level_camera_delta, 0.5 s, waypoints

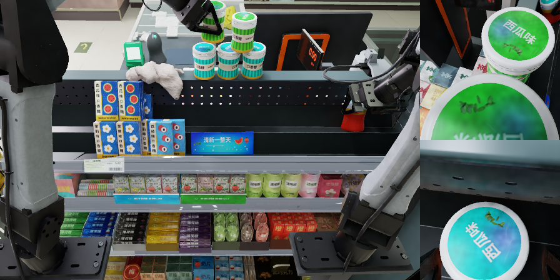R 376 456 575, -16 88 44, 98 10 14, 80. L 8 274 643, 68 68 27, 34 3 -94, 50. Camera 551, 1 70 71, 100 -1 0

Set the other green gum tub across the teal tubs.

R496519506500499498499 L507522506498499502490
